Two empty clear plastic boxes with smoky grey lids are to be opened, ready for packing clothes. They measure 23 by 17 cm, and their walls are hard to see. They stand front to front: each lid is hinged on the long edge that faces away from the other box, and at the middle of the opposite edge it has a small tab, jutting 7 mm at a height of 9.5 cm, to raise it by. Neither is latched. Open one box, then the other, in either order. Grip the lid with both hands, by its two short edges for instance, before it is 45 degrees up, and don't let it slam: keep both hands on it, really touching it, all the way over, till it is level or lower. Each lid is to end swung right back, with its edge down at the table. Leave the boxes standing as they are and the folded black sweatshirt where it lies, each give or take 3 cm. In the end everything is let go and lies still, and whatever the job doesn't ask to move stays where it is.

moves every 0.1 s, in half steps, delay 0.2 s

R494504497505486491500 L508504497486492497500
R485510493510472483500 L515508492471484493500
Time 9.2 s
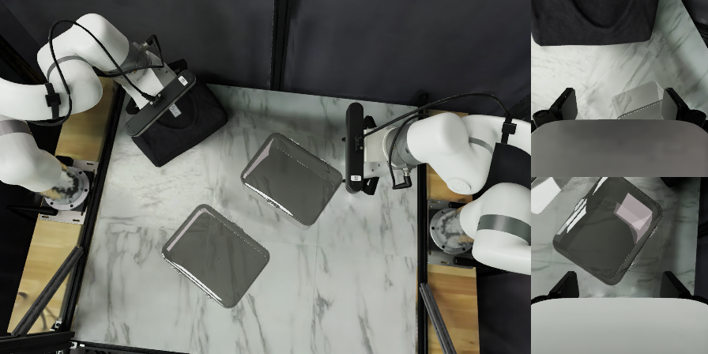C573 R545730329458589514499515401089 L446729364532595498575476561089

R481510494510470479500 L517510494469480493500
R481510494508470479500 L517510494469478495500
R479508494508468481500 L519510494469480495500
R481510494510468481500 L519510494469480495500
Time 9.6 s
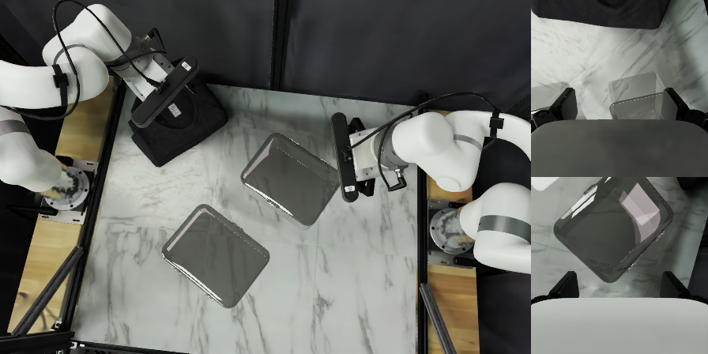C573 R542732328468594513523521405089 L450730361539590482564487575089

R481510492510468481500 L517510494468478497500
R481510492508468481500 L517510494468478497500
R479508494508470479500 L517510494468478497493
R479508494508470479500 L517510494468478499493
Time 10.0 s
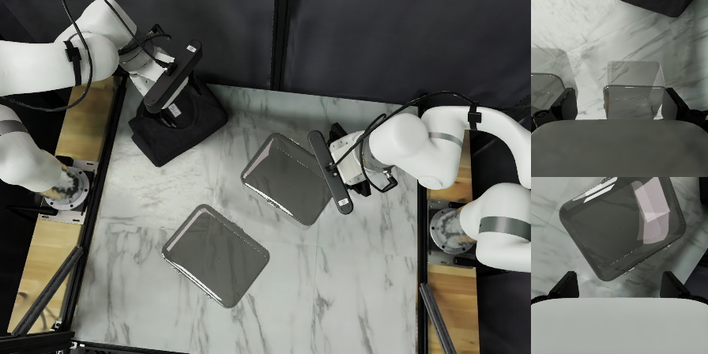C573 R539735326478597513548522415089 L454732360546583468551505586089

R479508492508468481500 L517510494470478499490
R479508492506468481500 L517510494470478499494
R479508492506468481500 L517512492468478501491
R479508494506470481500 L517512492468478501494
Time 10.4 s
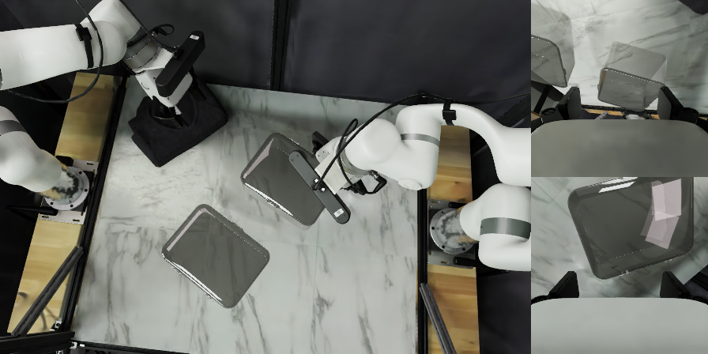C573 R535736325490598515570517431089 L458734358554573457537525590079

R479508492506470479500 L517510494470478501490
R479508492506470479500 L517510494470478501493
R479508492506470481500 L517512492470478501490
R479508494506470481500 L515514492468476501493
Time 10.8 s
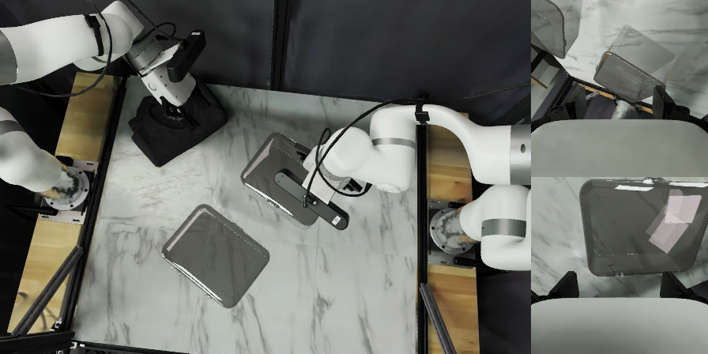C573 R532738324501598518586508449089 L462735357561562451521546586068

R479508494506472479500 L515512490468476503490
R479508492506472479500 L515512490470478503493
R477508492504470479500 L515512490470478503490
R479508492504470479500 L515514490468478505493
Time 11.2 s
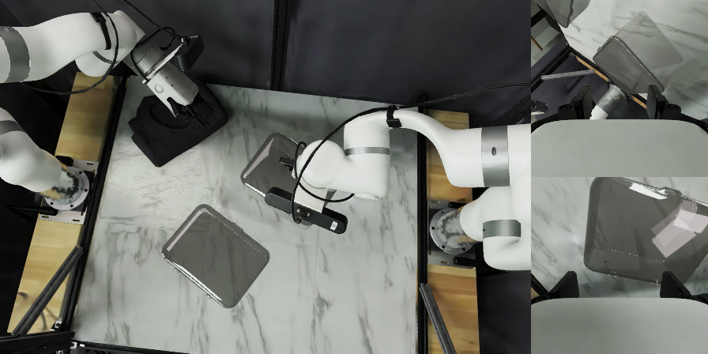C573 R528740322511596524595496469089 L466737355570551450506565576057

R479508494504472479500 L517512490470478503491
R479508492504472479500 L517512490470476503494
R477508492504474479500 L515512490470476505493
R477508492504474479500 L515512490470478505500
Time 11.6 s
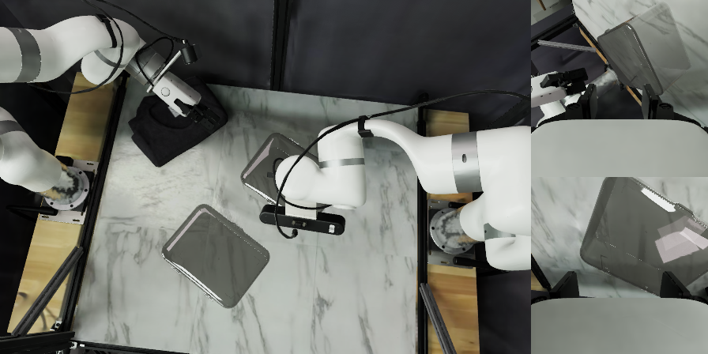C573 R524741321521593530598481490089 L470738354578541453492581558047

R477510492504472479500 L515512490470478505495
R479510492504474478500 L515514490470476505500
R481510492504476478500 L517514490470476505500
R477510492502474478500 L515514490470478505500
